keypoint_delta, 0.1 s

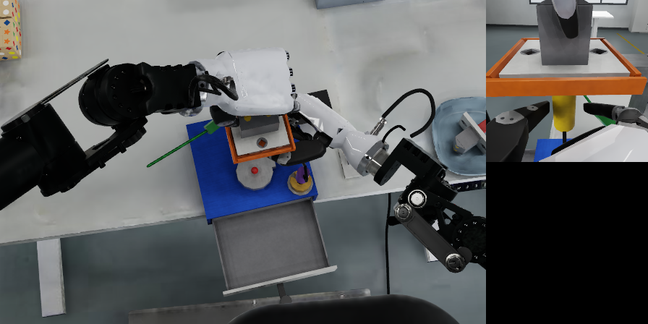R 21 954 324, -97 14 -20, -20 0 98, 33, tips -15 118 192, -16 177 201, -26 128 150, -48 134 144, -69 139 137. L 20 874 323, 7 98 -20, 97 -2 23, 51, tips 57 120 194, 59 192 202, 60 136 146, 80 139 136, 101 145 128. Camera 1181, 0 96 29, 100 0 0

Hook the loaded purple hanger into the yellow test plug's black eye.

R505504500502501493499502505t500500500i500500500 L499508498480502492513499500t500500500i500500500
